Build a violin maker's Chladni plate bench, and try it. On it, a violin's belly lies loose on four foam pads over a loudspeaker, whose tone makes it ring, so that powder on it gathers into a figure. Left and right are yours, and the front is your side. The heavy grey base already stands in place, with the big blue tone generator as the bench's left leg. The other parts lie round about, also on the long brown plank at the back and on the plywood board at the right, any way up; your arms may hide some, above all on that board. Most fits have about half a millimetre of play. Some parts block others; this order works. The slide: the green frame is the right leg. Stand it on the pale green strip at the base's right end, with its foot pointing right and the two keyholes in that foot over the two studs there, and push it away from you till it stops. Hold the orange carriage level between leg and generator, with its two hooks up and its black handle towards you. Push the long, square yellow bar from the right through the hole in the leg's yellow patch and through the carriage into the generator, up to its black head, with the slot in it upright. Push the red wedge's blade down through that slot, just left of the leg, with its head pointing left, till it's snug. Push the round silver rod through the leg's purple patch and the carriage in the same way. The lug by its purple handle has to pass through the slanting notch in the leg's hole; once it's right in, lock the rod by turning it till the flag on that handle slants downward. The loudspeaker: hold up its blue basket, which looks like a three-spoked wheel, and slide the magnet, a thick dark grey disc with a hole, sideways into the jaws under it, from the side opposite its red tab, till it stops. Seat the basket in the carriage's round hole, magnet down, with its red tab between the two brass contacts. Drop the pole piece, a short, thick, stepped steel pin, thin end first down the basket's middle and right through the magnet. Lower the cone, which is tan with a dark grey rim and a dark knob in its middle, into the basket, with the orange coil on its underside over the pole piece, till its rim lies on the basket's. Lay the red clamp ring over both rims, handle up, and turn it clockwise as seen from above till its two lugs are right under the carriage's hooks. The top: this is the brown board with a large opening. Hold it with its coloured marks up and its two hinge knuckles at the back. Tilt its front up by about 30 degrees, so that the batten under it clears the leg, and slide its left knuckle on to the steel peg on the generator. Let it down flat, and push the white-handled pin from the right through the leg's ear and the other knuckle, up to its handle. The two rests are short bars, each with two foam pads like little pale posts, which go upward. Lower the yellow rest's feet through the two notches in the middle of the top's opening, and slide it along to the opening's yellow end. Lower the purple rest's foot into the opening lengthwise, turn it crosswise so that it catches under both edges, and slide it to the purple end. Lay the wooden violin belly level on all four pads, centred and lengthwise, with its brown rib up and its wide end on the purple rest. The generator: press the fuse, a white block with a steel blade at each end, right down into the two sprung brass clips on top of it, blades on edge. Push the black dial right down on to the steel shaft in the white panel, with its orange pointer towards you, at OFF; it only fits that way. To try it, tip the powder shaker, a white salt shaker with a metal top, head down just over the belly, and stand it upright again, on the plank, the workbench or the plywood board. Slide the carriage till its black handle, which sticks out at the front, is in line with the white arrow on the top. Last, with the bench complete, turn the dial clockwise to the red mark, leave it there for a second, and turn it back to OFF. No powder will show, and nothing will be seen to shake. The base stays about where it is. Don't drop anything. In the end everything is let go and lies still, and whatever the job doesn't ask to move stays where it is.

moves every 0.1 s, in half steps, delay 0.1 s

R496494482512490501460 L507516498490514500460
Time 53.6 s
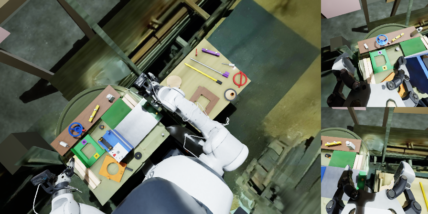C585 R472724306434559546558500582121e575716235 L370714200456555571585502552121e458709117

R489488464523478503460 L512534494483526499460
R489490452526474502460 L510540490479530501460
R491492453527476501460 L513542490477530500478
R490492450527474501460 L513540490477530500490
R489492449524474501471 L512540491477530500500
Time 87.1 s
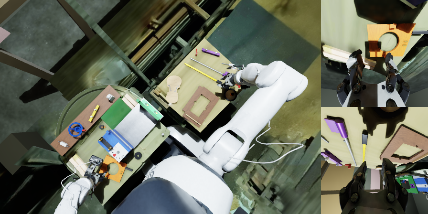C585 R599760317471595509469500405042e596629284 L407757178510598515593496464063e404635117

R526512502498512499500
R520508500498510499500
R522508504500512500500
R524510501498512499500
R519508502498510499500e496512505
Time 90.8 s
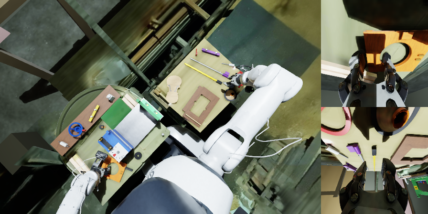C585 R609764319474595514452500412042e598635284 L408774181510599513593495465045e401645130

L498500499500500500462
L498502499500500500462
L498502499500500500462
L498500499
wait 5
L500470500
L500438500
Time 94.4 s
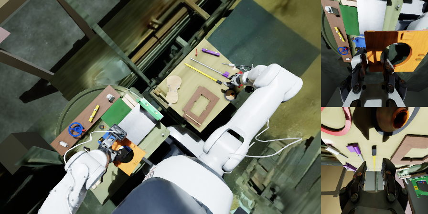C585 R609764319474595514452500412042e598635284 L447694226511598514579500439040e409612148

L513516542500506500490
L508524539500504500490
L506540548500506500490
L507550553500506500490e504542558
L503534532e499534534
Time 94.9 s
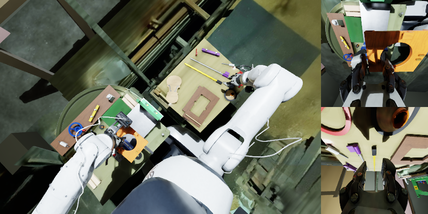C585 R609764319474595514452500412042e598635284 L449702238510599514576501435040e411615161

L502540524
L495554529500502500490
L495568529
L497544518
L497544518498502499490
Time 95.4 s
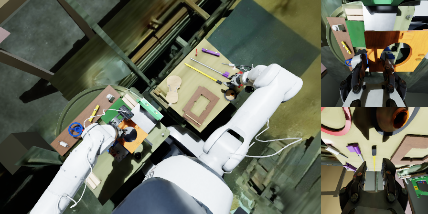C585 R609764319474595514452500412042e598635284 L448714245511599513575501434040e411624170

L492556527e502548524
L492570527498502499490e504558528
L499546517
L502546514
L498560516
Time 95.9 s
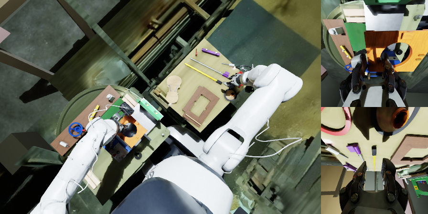C585 R609764319474595514452500412042e598635284 L446726251511598514574501433040e412633175

L498558509498502499490
L502550504
L502546504
L503544500e500536503
L502526497e498526499
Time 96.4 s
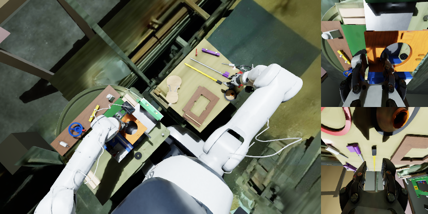C585 R609764319474595514452500412042e598635284 L445738253511598513573501432040e414640179

L506520499
L502518501
L503520500
L504518498
L503516500
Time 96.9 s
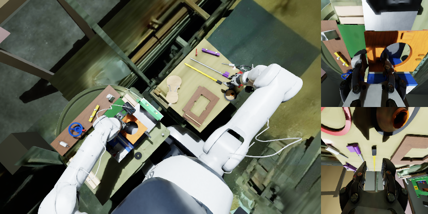C585 R609764319474595514452500412042e598635284 L445743252511598513573501432040e414644179

L502516501
L502516501
L503514500
L506508499
L504504501
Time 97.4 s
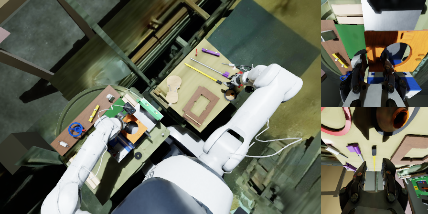C585 R609764319474595514452500412042e598635284 L445747252511599513573501432040e414646180

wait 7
L501502498
hold
hold
hold
hold
hold
R495526504500502497500
R490548507
R483550509500502500500
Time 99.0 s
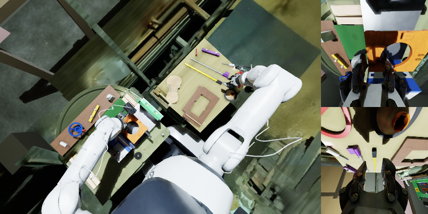C585 R608769319475596513451500413042e599638283 L445747252511598513573500432040e415646180

R490528510
R492522511
R494524511
R491524508
R493518510
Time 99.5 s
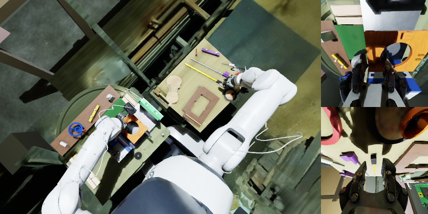C585 R607776320476596514451500413042e601645282 L445747252511598513573500432040e415646180

R493514510
R494508508
R495508506
R497510508
R495512506
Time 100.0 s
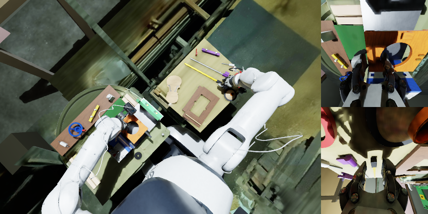C585 R605780321476596514451500413042e603649281 L445747252511598513573500432040e415646180

R495510506
R496504505503500500460
R499500504501500498460
R498498503500500500471
R499498502500500500482
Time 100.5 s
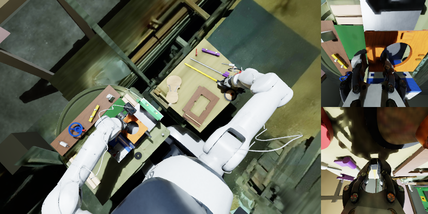C585 R605781321476596514450501413018e603650281 L445747252511598513573500432040e415646180

R500498503500500500482
R499498504500500500482
R499498504
R499498504
R499498504
R499498504
R499498504
R499498504
R500498503
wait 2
R500468503
R500436503
R485438506513492500490
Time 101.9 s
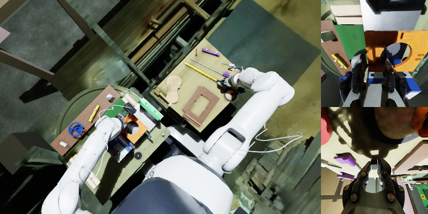C585 R604777322475596515450500413018e602647281 L445747252511598513573500432040e415646180

R464458505522484501490
R445476496524480505490
R442482504528480506490
R439484504530480507490
R440484507530480507490
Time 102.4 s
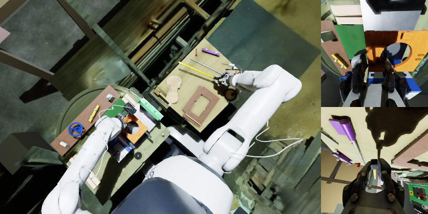C585 R592767325468588534465523409018e599637284 L445747252511598513573500432040e415646180

R440484507530480507490
R440484507531480506490
R436486504530480507490
R435486506530478507490
R436484509530478507490
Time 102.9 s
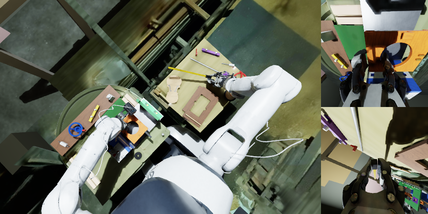C585 R578763328457574551481548414018e599639283 L445747252511598513573500432040e415646180

R436484509530480507490
R436484509530480507490
R434484508531480509490
R434484510531480509490
R438484513531480506490
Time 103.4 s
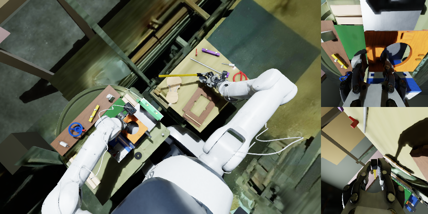C585 R562758330442555560493570429018e602646282 L445747252511598513573500432040e415646180

R441482515531480506490
R439482514532480507490
R441484515532480507490
R442484514532480507490
R441482515532482507490
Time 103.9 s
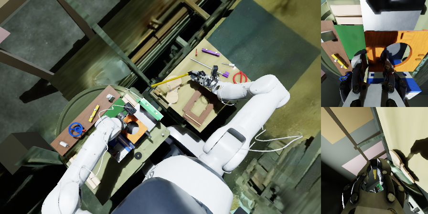C585 R546754333428535560501587451018e604657279 L445747252511598513573500432040e415646180

R439480514532482507490
R439480517532480507490
R441480518532480507490e507566468
R445480516530484507490e507566465
R463486515525490507490
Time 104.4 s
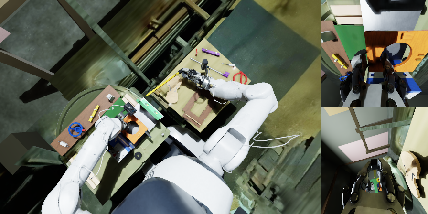C585 R530749336416514552503598479018e604669275 L445747252511598513573500432040e415646180

R472492511520490503490
R481490508513494502490
R483490509510496503490
R479494504510494503490e497534480
R479492504510494503490e498536476
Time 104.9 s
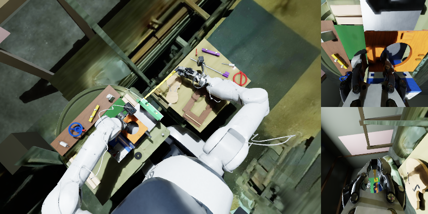C585 R525748337412507548503599490018e603677272 L445747252511598513573500432040e415646180

R490494507508496503490
R491496506506496502490
R488496503508496503490
R486494502509496502490
R488496503506498502490e496526482
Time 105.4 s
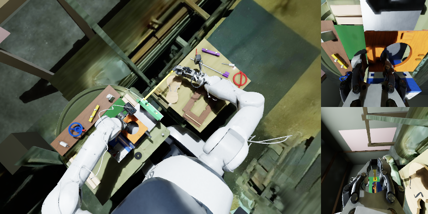C585 R522747338410502544501600497018e602683268 L445747252511598513573500432040e415646180

R493498502e499522482
hold
hold
hold
hold
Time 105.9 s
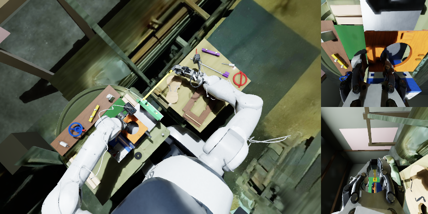C585 R521747338410500543500600499018e601686266 L445747252511598513573500432040e415646180

R499500494
R496498489
R492496487
R496496489500498500490e506510482
R499498494e503514482
hold
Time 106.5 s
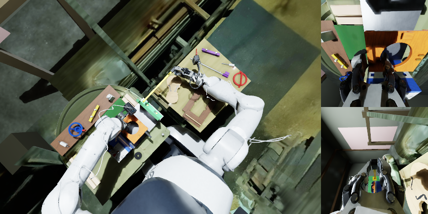C585 R520747336410501543501600499018e602686265 L445747252511598513573500432040e415646180

hold
hold
hold
R492500494
R487500490
R492500491
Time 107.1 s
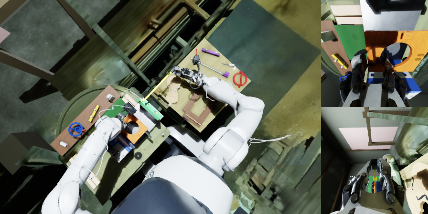C585 R519746335410501543500600499018e602687264 L445747252511598513573500432040e415646180

R493502492e500516480
R492502491e501520476
R495498494
R495498494
R490498493
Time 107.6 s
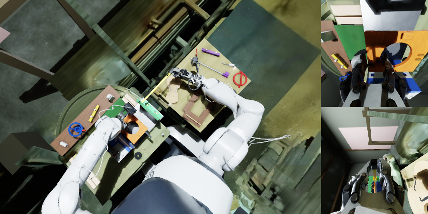C585 R517747333410501543500600499018e603689260 L445747252511598513573500432040e415646180

R490498493e498514483
R495500496e497514485
hold
hold
hold
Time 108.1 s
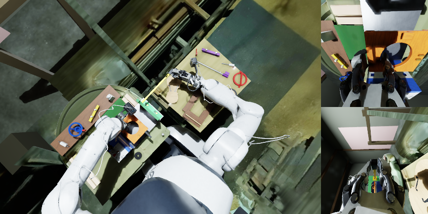C585 R516747332409501543500600499018e603691258 L445747252511598513573500432040e415646180

R496498492
R489498482
R479498471
R473498469e503514472
R471500465e501518468
R473500467
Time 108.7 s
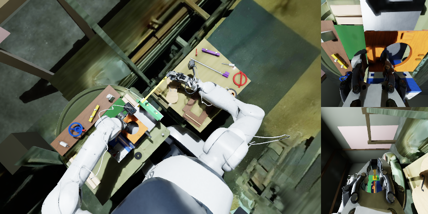C585 R512746327409501543501600499018e604692255 L445747252511598513573500432040e415646180

R471498468
R470498467
R480500477e499514479
R483502479e497514478
R485500481
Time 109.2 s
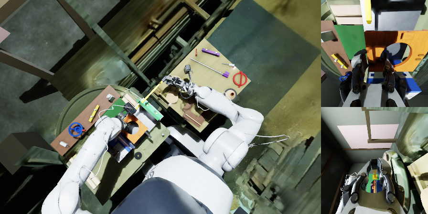C585 R505746320410501543500600499018e604694250 L445747252511598513573500432040e415646180

R487500485
R490500487
R488500486
R488502486
R488502486
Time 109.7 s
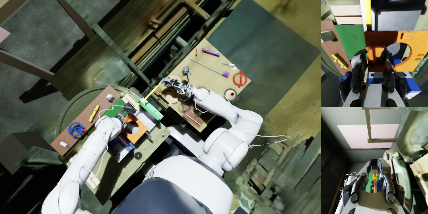C585 R503746318410501543500600500018e604695248 L445747252511598513573500432040e415646180

R488500486e498510483
R488500483e496510482
R491500488
R495500494
R498500496
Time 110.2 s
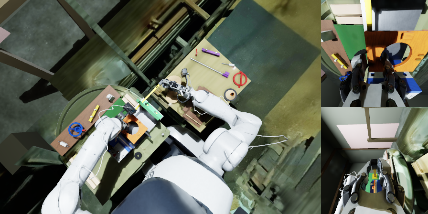C585 R501746315410501543500600499018e603697246 L445747252511599513573501432040e415646180

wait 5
R488500489
R481500478
R471500468
R469502464
R466500462
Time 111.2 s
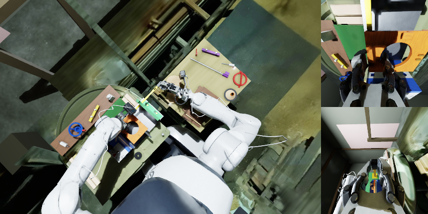C585 R496746310410501543501600500018e603698244 L445747252511598513573500432040e415646180

R466500462
R466500462
R466500462
R465498463
R465498463e485518473
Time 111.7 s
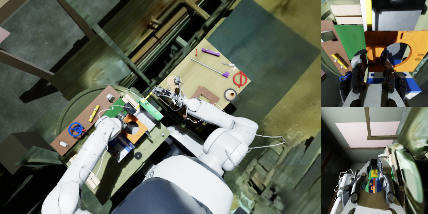C585 R489746302410501543501600499018e601701240 L445747252511598513573500432040e415646180

R465498463e485518471
R465498466
R465498466
R467498467
R480498480
